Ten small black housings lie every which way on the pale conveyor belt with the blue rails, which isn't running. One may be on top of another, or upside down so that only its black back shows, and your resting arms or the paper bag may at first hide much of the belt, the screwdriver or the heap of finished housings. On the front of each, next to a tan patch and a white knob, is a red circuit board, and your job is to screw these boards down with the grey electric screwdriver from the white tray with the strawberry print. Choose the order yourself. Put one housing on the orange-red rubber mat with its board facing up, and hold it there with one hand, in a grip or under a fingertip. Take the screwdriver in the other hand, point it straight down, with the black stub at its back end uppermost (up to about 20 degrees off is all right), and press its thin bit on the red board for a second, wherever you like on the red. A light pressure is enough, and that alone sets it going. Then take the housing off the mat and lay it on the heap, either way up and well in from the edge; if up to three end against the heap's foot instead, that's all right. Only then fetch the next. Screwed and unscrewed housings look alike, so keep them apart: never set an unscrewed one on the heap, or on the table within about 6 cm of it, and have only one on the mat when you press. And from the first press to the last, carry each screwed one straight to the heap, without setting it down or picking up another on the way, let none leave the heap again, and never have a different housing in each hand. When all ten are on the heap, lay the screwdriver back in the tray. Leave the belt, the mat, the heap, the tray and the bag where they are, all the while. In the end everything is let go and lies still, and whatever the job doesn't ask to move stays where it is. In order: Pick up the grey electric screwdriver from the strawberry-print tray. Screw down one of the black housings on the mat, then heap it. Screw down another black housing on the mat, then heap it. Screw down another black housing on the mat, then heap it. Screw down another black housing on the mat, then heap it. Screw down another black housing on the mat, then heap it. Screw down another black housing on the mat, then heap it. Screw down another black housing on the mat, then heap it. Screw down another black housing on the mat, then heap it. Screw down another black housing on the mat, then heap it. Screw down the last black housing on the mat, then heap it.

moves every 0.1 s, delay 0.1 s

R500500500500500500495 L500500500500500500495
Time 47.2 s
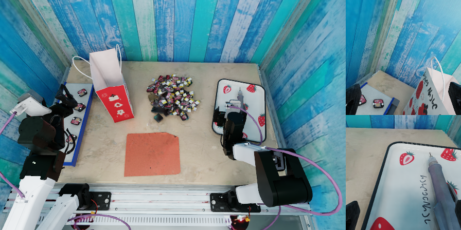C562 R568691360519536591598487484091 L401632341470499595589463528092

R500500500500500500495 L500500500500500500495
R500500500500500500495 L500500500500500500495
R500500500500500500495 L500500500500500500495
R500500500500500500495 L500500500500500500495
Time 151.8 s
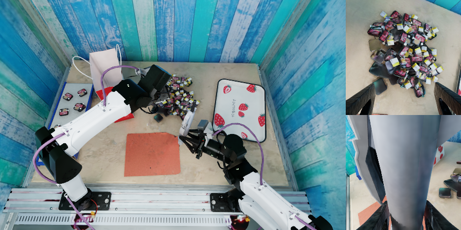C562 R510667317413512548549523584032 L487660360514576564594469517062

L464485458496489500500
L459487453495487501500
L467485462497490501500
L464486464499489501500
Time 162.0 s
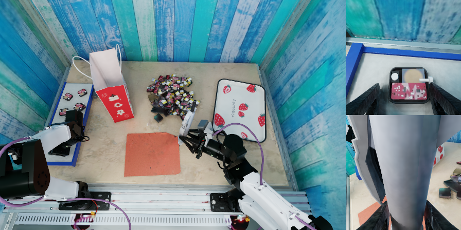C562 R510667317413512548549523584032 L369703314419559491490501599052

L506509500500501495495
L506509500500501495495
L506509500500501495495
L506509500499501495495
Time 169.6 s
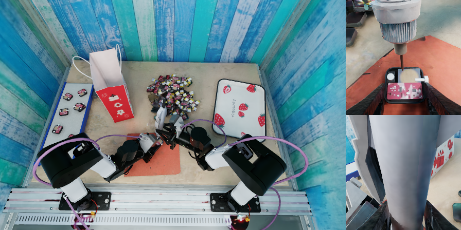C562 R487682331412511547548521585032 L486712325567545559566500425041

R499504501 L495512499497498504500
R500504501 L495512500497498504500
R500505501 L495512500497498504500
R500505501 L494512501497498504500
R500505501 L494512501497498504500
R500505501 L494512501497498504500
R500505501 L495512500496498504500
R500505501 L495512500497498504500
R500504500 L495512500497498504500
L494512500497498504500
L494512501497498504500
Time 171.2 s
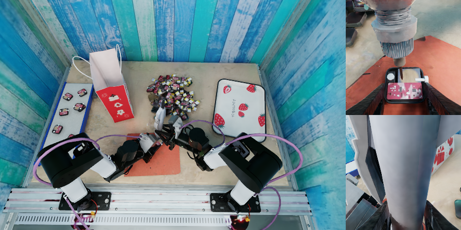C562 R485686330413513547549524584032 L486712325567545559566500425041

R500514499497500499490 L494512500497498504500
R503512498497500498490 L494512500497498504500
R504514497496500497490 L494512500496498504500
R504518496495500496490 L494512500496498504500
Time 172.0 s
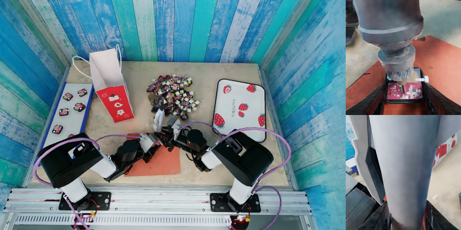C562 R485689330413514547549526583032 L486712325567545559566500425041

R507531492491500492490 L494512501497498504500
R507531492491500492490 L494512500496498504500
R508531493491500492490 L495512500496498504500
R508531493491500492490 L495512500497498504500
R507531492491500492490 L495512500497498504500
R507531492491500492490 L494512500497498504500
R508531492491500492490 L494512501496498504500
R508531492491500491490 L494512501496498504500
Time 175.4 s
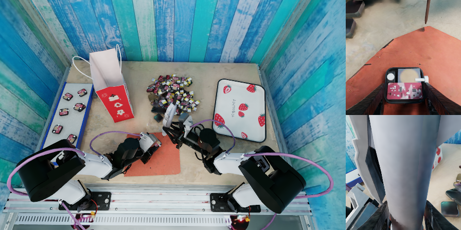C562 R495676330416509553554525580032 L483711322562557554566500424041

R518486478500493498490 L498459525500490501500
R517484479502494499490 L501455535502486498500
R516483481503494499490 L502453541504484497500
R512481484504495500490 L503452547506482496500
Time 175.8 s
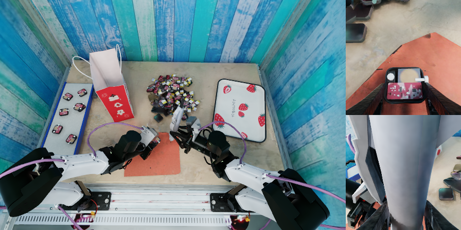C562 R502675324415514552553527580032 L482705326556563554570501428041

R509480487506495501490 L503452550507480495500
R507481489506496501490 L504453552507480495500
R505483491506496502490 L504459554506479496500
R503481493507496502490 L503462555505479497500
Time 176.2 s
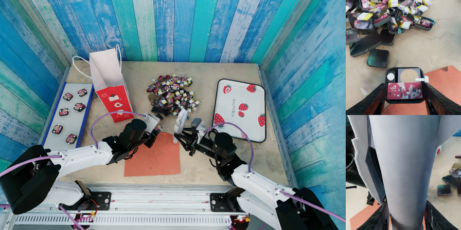C562 R506673321415514551553527581032 L485696338547562563579502439041

R502481494507496503490 L502463554506480496500
R502481494507496502490 L502465555506480496500
R502480494507496503490 L501466555506480497500
R501480494507496503490 L502468553506482497500
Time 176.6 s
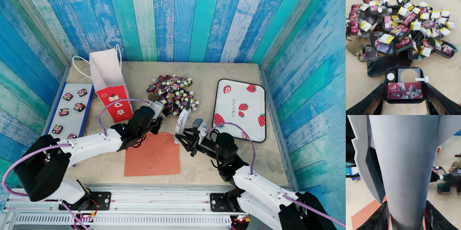C562 R507673321415515551553527581032 L487691351536562570587503451041

R501481494507496503490 L501469553506482497500
R501482493507496502490 L501471554506482497500
R502481493507496502490 L501472553506483497500
R502481493507496502490 L501474554507483496500
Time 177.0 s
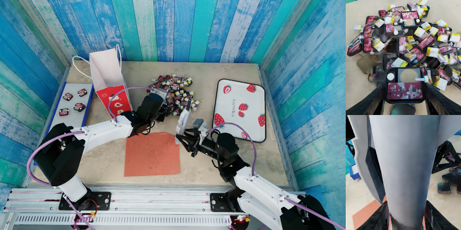C562 R507672320415515550552527581032 L490688365526562574593505463041

R502482493507497502490 L501475554507484496500
R501482494507497502490 L501476549507485496500
R502482494507496502490 L502481547508487495500
R502482494507496502490 L502485544509488494500
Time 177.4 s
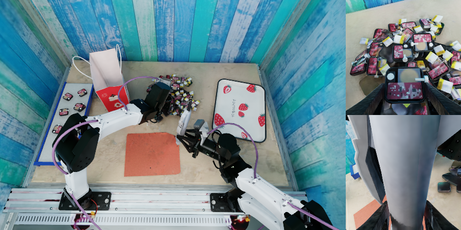C562 R508672319415515550552527581032 L493687378518561577596505473041

R502482494507496502490 L501484535508490494500
R501481493507496503490 L499489528509492494500
R501481494507496503490 L499489523510494494500
R501481494507496503490 L501490523511494493500
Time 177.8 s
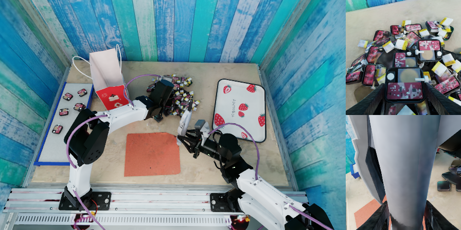C562 R509672319415516550552527581032 L494692383515561578597505477041

R501481495507497502490 L500489522511495493500
R501481494507497502490 L498490520510495494500
R501481494507496502490 L497489518510495494500
R501481495508496503490 L497490517509495495500
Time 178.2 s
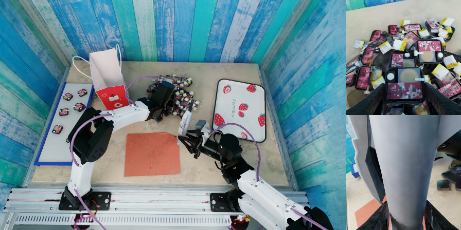C562 R509672319415516550553527581032 L495695385515560579597504478041

R500481496508497503490 L496492515508495495500
R500480495508497503490 L496493515508495496500
R500480495508496503490 L495494514508495496500
R500480495508496503490 L495495514507496496500
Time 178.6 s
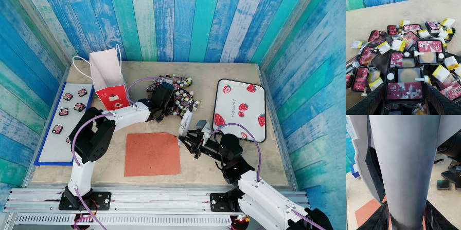C562 R510671318415516550553527581032 L496696386516558580597503478041

R500481495508496503490 L495494513506496497500
R499481495507497502490 L495494512506496497500
R499481495508497502490 L494494512505496498500
R499481496508497502490 L494494511505496498500
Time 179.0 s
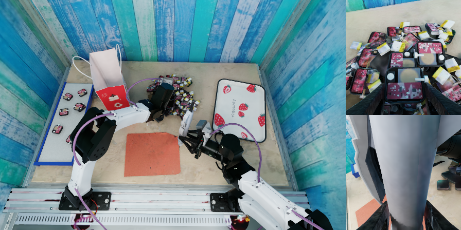C562 R510671318415516550552527581032 L496697386516556581598503478041

R499481497508497503490 L494494511505496498500
R499481497508497503490 L494493511505496498500
R499481497508497503490 L494494511505496498500
R499481497508497503490 L494494511505496498500
R499481496508497503490 L494493511505496498500
R499481496508497503490 L494493511505496498500
R499481497508497503490 L494493511505496498500
R499481497508497503490 L494493511505496498500
R499481496508497503490 L494493511505496498500
R499481496508497503490 L495493510505496498500
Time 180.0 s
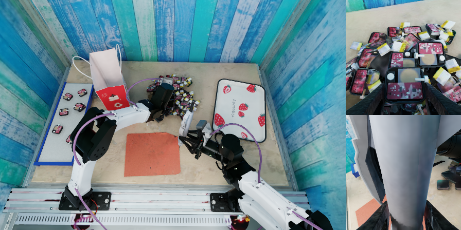C562 R510671318415516550552527581032 L496697387516556581598503479041

R499481496508497503490 L496493508504497498500
R499481497508497503490 L499492505503498498500
R499481497508497503490 L501492504503499498500
R499482497507497503490 L501492503503499498500
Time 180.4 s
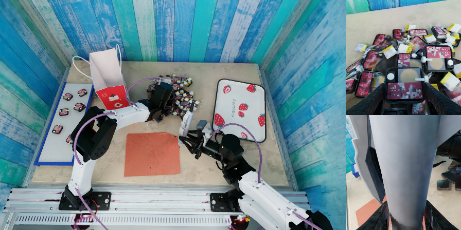C562 R510671318415516550552527581032 L494697388514555582598503481041

R499483497507497503490 L501493503503499498500
R499483497507497503490 L501493503
R499483498507497503490 L501493503
R499483498507498503490 L501493502
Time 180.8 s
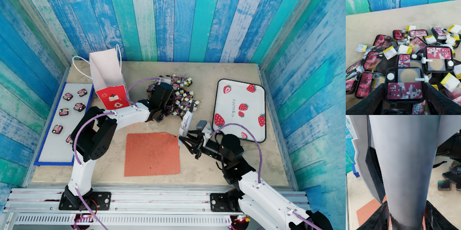C562 R510671318414516549552527581032 L494697389514554583598503481041

R499483498507498502490 L501493502
R499483498507498502490 L501493502
R499483498507498503490 L502493503
R499484498506498503490 L502493503
R499484498506498502490 L502493502
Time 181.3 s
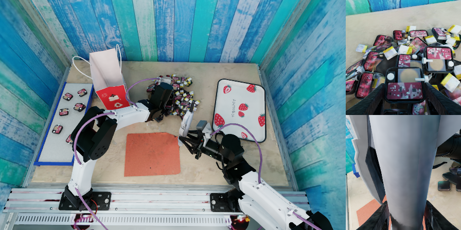C562 R510671318414516549552526582032 L494697389514554583598503482041

R499484498506498502490 L502494502
R499484498506498502490 L502494502
R499484498506498502490 L502494502
R499485499506498502490 L502494502
R499486499505498502490 L502494502
R499488499505498502490 L502494502
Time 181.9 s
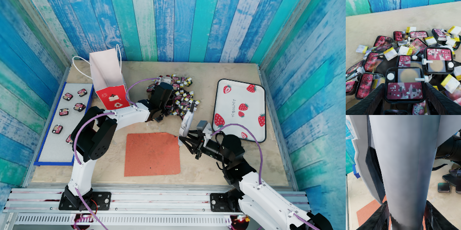C562 R510670317414514549551525582032 L494696389514553583598503482041

R499488499505498502490 L502495501
R499488499505498502490 L502495501
R499487500505498502490 L501496501
R499488500505498502490 L502496501500500499517
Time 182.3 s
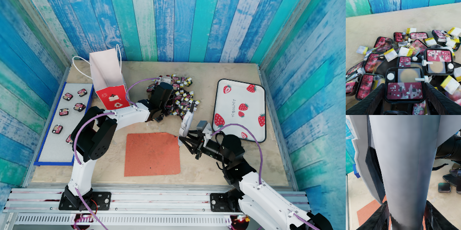C562 R510670317414514549551525582032 L494696389514553584598502482041

R499488500504498502490 L501496501500500499517
R499488500504499502490 L501496501500500499510
R499488500504499502490 L502496501
R499488500504499502490 L501496501
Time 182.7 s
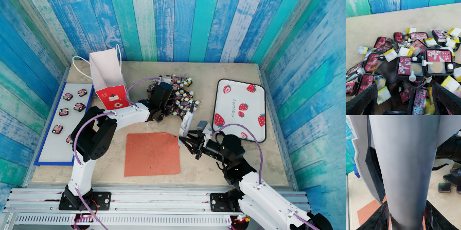C562 R510670317414514549551525582032 L494696389514553584598502482057

R499488500504499502490 L502496501
R499488500504499502490 L501476497499500499500
R499488500504499502490 L501456493497500498500
R499488500504499502490 L500452479494501496500
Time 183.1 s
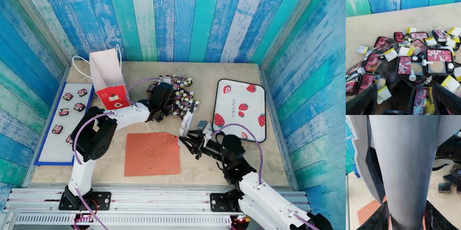C562 R510669317414514549551525582032 L494696389513554583598503482057

R499490501504499502490 L500446466494501492500
R499491501503499501490 L500448458494502490500
R499491502503499501490 L499462450492502490500
R500492502503500501490 L499480444489503491500
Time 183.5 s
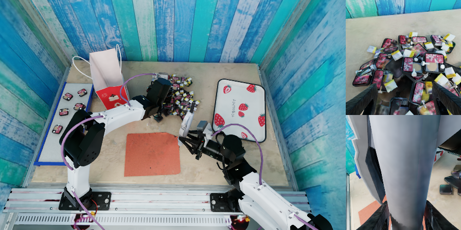C562 R510669317413513548550525583032 L492685383514556581599497485057

R500492502503500501490 L497491443487502492500
R500492502 L493492443488500492500
R500492502 L490489444489499492500
R500492502503500501490 L488487445490498492500
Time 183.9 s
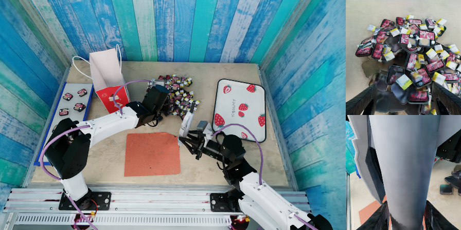C562 R510669317413513548549525583032 L489684369517563576599490487057

R500492502503500501490 L484488447491495492500
R500492502 L480491448491494493500
R500492502503500501490 L476494448491492494500
R500492502 L481494462494494496500
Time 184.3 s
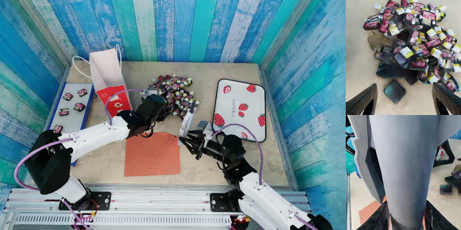C562 R510669317413513548549525583032 L485683355517568572598483492057

R500492502 L477494464495492497500
R499493502 L473495463495490498500
R499494502 L466497457494488499500
R499495501 L473493466495491499500
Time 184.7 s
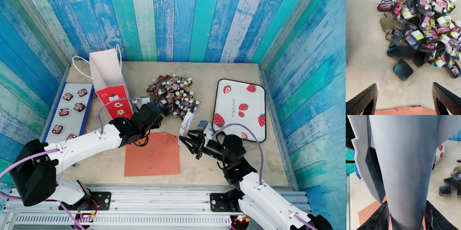C562 R510668317413512548549524584032 L479684345514571569598479501057

R499496501 L468493468496489500500
R499497501 L463496468496488501500
R499497501 L456498462495486502500
R499497501 L451495464495484503500
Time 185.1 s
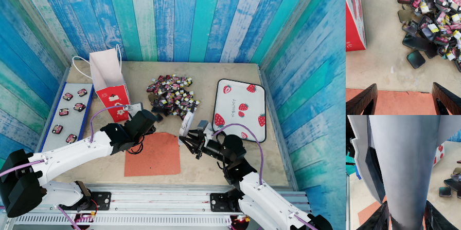C562 R510668317413512548549523584032 L471684338508572568597477513057

R499497501 L448494468496483504500
R499497501 L447495471496484505500
R499497501 L444496473495483506500
L441495476495483506500
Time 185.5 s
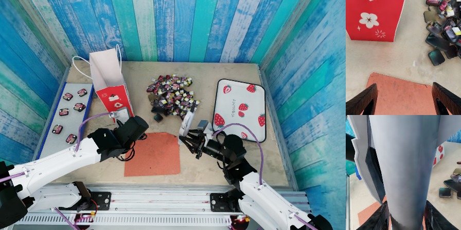C562 R510667317413511548549523584032 L460682331498574567593477527057

L443495479495484506500
L441495480494483507500
L441495481493483507500
L447495482493486507500
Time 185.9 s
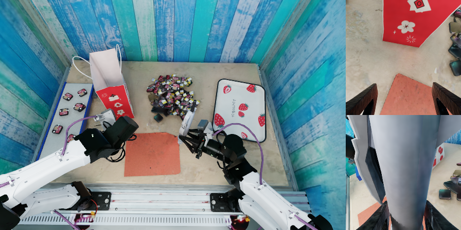C562 R510666317413511548549523584032 L448680329488575565589479541057

L447494483493486506500
L446493483492485505500
L454494484493487504500
L456497484492488504500
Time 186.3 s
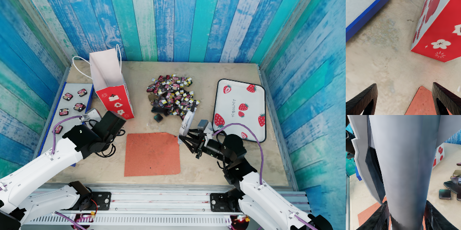C562 R510666317413511548549523584032 L432680328473578557580485559057

L457498485491488503500
L462498486492489502500
L463502488491490502500
L463505491491490502500
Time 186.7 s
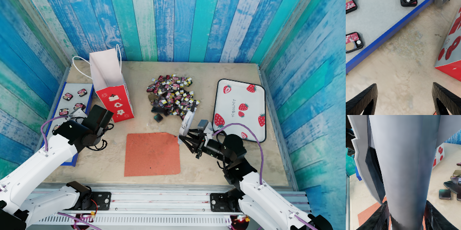C562 R510666317413511548549523584032 L420680328463579549570488571057

L464506492491490502500
L465509494492490501500
L465510497494490500500
L465509499496490500500
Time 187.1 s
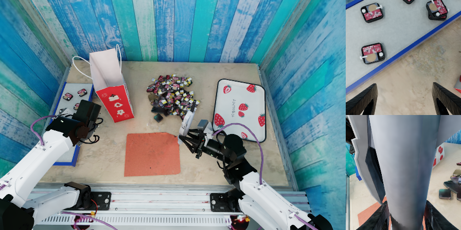C562 R510667317413511548549523584032 L406683328454581538556493582057

L467512497496490501500
L472515494494492501500
L475515491494492501500
L479512491494494500500
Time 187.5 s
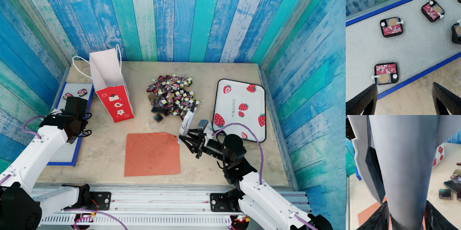C562 R510667317413511548549523584032 L394686329449581529543495590057

L487508491495497500500
L492509491495499500500
L496511489495500500500
L497513488494500500500
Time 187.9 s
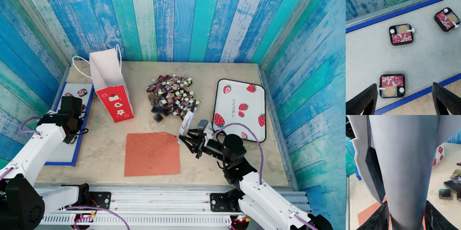C562 R510667317413511548549523584032 L389689329446581525538496593057

L497512488494500500500
L497510489495499500500
L497510488495499500500
L497510488495499500500
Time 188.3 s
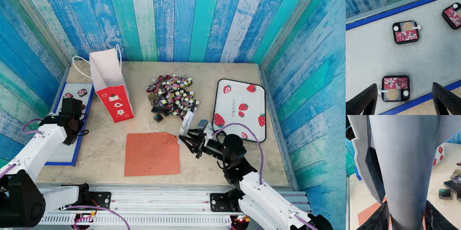C562 R510667317413511548549523584032 L388692328446581523536498593057

L497508488495499500500
L498505489495500500500
L499503490496500500500
L500502490496501500500
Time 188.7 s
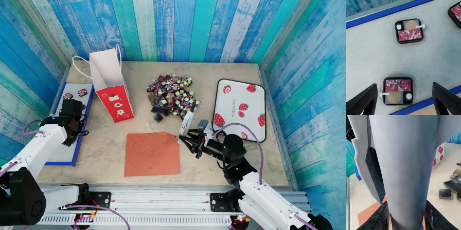C562 R510667317413511548549523584032 L388694328446581521535499594057

L500502489496501500500
L500502489495501500500
L500502489495501500500
L500502489495501500500
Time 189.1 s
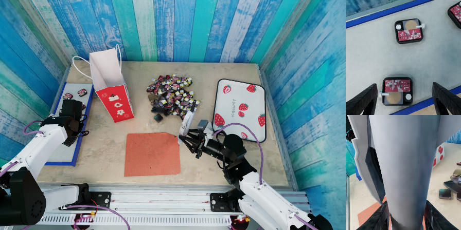C562 R510667317413511548549523584032 L388694328446581522535499594057

L500502489495501500500
L500502489495501500500
L500501489495501500500
L500501490496501500500
L500500492497500500500
L500500492497500500500
L500500493
L500500493
L500500493
L500500493
L500500493
L500500493
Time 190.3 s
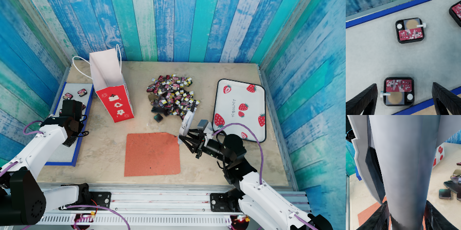C562 R510667317413511548549523584032 L387695328446581521535500594057

L500499494
L500499495
L500498497
L500498498
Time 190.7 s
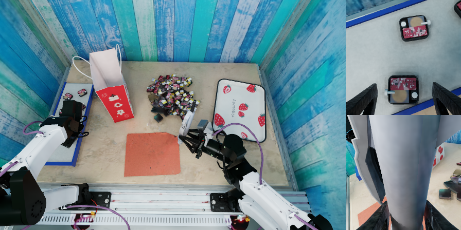C562 R510667317413511548549523584032 L387695326446582519535502594057

L500498499
L500498499
L500498499
L499504502503500501500
L498510506505500501500
L498514506504500501500
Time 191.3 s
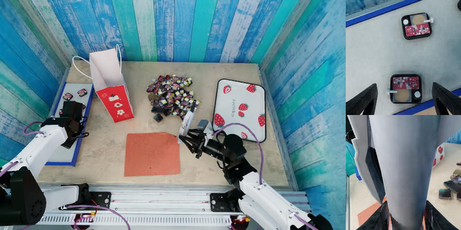C562 R510667317413511548549523584032 L387696325446582517535503594057

L498512509505500501500
L499510509504500501500
L499508508503500501500
L499507507
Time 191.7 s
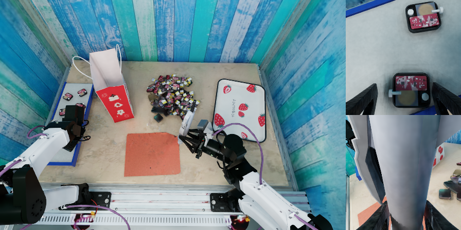C562 R510667317413511548549523584032 L387701324446582517535503594057

L499507507
L500508506502500500500
L500509506
L500509506
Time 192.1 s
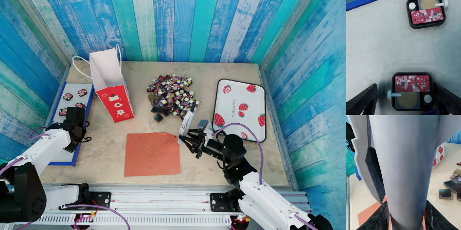C562 R510667317413511548549523584032 L387703324446582518535503594057

L500509505
L501508503
L501508501
L502508501
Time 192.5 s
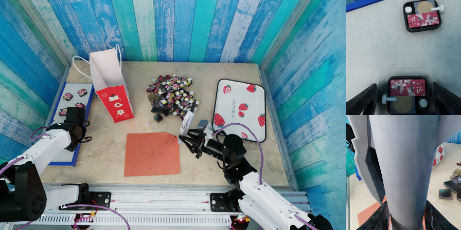C562 R510667317413511548549523584032 L387703325445581520535501594057

L502508501
L502508500
L502508500
L502508500
L502508500
L502508500
L502508500
L503508500
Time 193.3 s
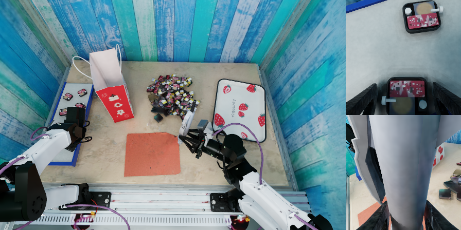C562 R510667317413511548549523584032 L387703325444581520535501594057

L503508499498501498500
L504508499497501498500
L504508498497501498500
L504508498498501497500
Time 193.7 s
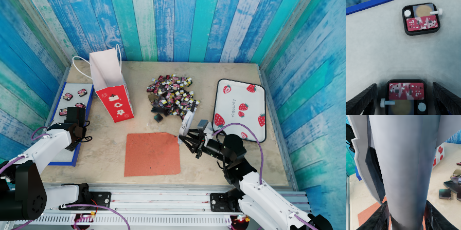C562 R510667317413511548549523584032 L386703326443580520534501594057

L505507499498501497500
L505508499498501497500
L505508499498501497495
L505508499498501497495
L505508499498501497495
